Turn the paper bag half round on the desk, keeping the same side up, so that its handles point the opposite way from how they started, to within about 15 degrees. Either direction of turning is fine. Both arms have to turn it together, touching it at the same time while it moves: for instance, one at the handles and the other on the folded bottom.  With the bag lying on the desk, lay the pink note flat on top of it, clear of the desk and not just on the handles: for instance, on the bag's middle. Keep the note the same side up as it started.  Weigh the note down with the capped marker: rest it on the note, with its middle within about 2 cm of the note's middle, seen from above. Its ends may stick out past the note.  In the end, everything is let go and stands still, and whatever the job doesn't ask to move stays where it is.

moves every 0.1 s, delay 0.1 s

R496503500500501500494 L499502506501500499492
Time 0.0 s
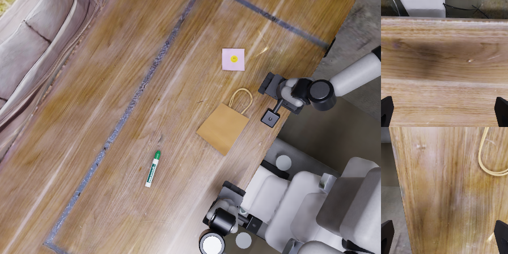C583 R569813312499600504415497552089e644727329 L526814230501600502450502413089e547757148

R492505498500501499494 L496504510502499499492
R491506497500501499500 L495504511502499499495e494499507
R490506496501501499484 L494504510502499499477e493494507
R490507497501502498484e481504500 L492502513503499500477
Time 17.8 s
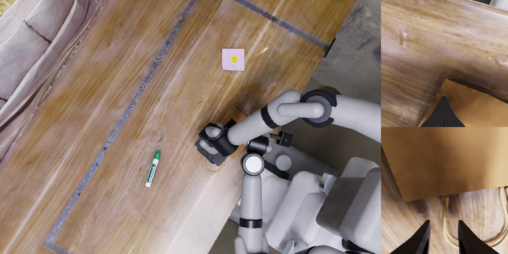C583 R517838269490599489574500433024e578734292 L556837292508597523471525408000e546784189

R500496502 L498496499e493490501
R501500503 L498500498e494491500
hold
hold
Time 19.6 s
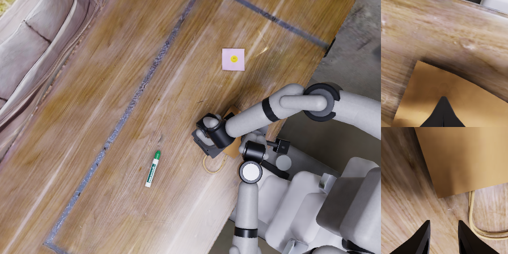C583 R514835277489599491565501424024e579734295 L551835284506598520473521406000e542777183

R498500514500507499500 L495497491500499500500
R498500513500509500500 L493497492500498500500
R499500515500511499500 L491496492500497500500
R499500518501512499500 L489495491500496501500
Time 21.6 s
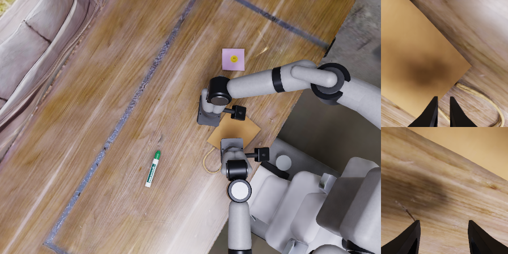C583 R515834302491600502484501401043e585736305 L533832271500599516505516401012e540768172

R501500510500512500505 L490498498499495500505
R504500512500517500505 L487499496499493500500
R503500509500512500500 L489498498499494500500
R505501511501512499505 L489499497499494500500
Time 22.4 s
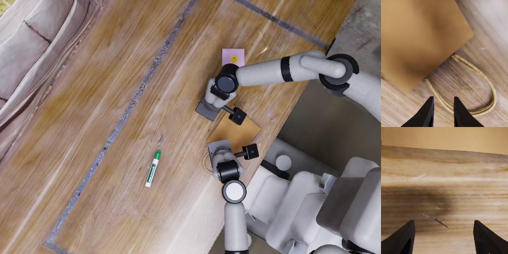C583 R518834308493600504448499415052e590735310 L525832268497599514522514403018e539766172

R506500513500520499506 L484498498499491500506e496494504
R507500515500520499505 L483497498499491500500
R508500514500520499507 L486497501499492500505
R508501513500519499505 L485498500499491500500
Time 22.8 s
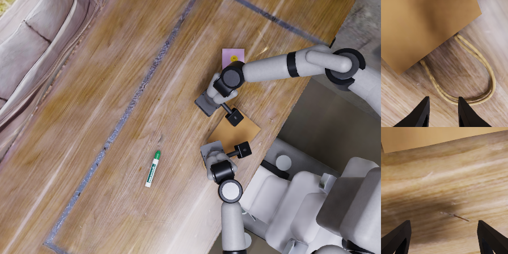C583 R519834312495600505427499432060e594735313 L519832267497599511534512407025e538765172

R507500513501520499506 L485497500499491500506
R507500513501520499500 L485498500499492500500
R507501512500519499506 L486498500499492499505
R507501512500520500505 L486497500499491499500e496495506
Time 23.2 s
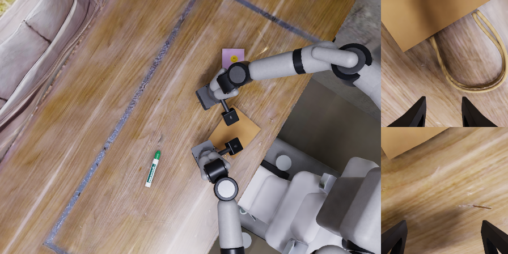C583 R521834317497600506411500455066e597734316 L513832266495599510545511411031e538766174

R509502512500520499507 L485498499499491499505e495494507
R510502511500520499505 L485497500499492500500
R508502511500520499506 L486498502500492500505
R509502511499520499500 L487498502500492500500
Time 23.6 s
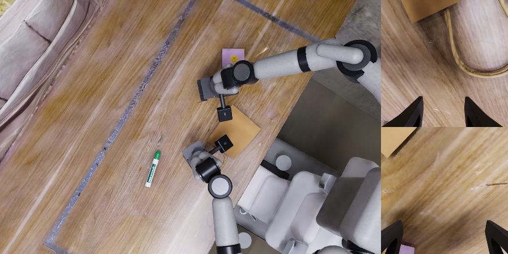C583 R524833322499600506401499486074e600733318 L507832265495600507557509419037e537765177

R508502511499520499506 L485498501500491500505
R509503510500520499505 L486498500499491499500
R508502509500520500507 L486498500499492499505e496495509
R507502508499520500505 L486497501500492499500e495493509
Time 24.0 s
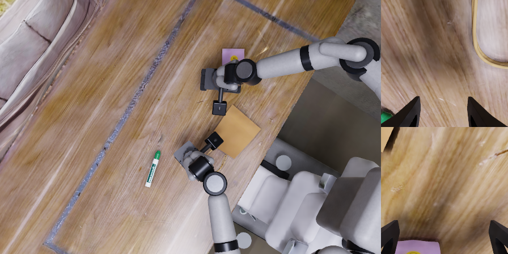C583 R526833326501600506401500511080e602733319 L501833264495600505567508426042e536766179

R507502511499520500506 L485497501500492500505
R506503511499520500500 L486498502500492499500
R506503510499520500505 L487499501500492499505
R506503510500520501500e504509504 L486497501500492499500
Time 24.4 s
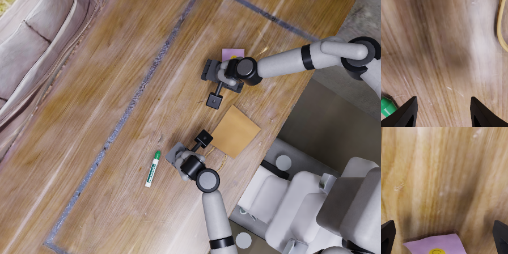C583 R529834330503600503409501542087e603735320 L494833264495600504576507435047e535764182

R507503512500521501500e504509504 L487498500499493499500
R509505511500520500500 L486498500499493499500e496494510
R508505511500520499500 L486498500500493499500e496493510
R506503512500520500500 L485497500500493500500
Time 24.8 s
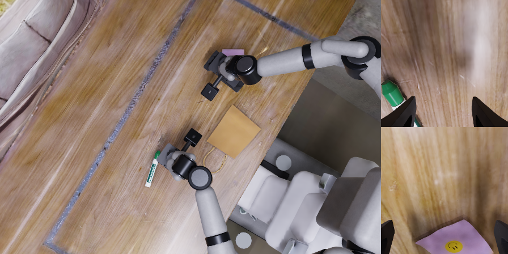C583 R531834334503600502425500566088e604737321 L488833262496600502583504444049e534764186

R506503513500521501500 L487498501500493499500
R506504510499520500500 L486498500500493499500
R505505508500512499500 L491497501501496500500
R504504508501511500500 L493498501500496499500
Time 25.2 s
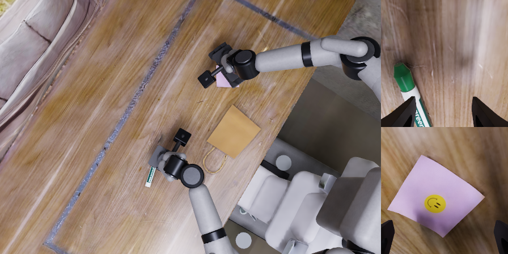C583 R533834339502600501443500582088e604739321 L484833261496600501587504451049e533763188

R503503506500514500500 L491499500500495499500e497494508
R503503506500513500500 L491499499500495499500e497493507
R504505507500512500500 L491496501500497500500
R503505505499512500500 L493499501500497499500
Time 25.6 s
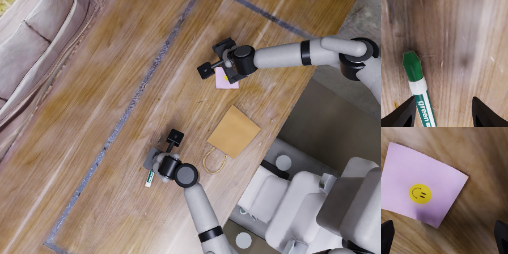C583 R534834342501600501459500591088e603742321 L480833260497600500590503457049e533761190

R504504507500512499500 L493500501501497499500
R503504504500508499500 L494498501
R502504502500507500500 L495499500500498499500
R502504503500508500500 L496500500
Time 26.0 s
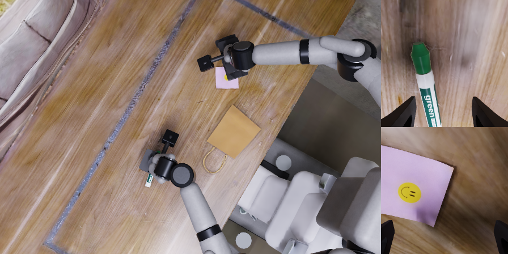C583 R535835344501600501470500595088e603743321 L478834259498600500592502460049e532761192

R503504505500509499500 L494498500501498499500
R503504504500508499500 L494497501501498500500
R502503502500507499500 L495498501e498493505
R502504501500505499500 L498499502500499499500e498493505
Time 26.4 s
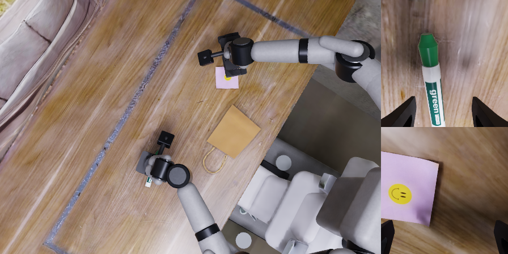C583 R535835347501600501481500598088e602745321 L475834258498600500593501464049e532761193

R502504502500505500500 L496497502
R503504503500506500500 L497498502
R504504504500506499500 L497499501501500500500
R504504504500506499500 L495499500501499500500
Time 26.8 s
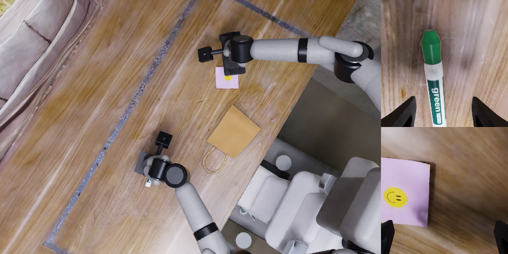C583 R535835348500600501488499599088e602746321 L474834258499600499594501465049e532760194

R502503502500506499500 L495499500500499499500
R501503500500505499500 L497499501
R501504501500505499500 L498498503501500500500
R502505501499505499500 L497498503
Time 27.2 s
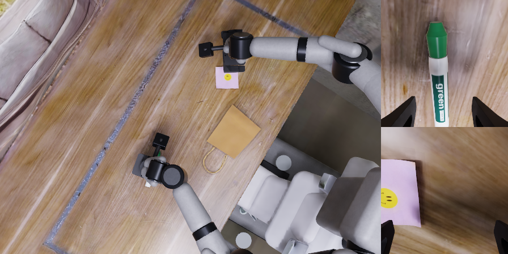C583 R536835350500600501496499600088e601747321 L473835257500600499595500467049e532760195

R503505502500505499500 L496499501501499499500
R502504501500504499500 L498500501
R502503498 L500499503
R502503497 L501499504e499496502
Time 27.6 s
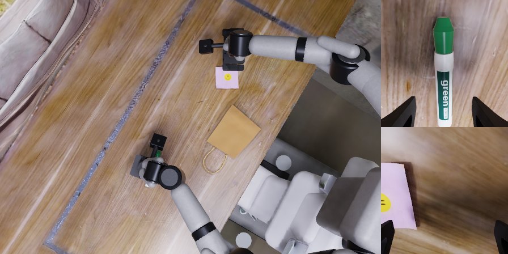C583 R536836351500600501501499600088e600748320 L471835256500600500595500469049e532759195

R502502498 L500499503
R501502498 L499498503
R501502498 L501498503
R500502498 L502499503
